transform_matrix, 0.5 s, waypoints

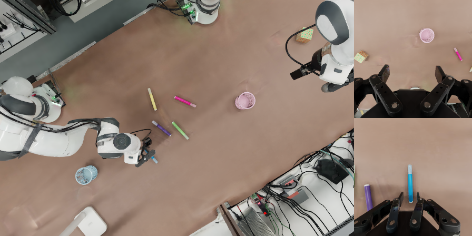R 472 -185 34, 21 3 -98, 14 -99 0, 40. L 540 525 509, 0 -3 -100, -6 -100 3, 85. Camera 476 29 1382, -4 2 -100, 53 85 0
right matrix: 0.968 0.143 0.207 0.472 0.140 -0.990 0.025 -0.185 0.208 0.005 -0.978 0.034; gripper: 0.040
left matrix: 0.998 -0.061 -0.002 0.540 -0.061 -0.998 -0.030 0.525 0.000 0.030 -1.000 0.509; gripper: 0.085

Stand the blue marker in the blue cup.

right matrix: 0.971 0.140 0.196 0.471 0.137 -0.990 0.024 -0.186 0.198 0.003 -0.980 0.013
